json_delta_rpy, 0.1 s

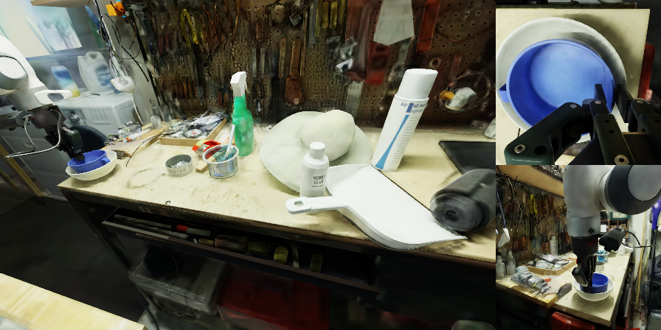R 449 150 64, 0 -14 -99, 1 99 -14, 18. Camera 66 -569 365, 79 27 -55, 28 -96 -8

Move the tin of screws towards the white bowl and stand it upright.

{"arm": {"position": {"x": 0.8, "y": -1.6, "z": 14.8}}}
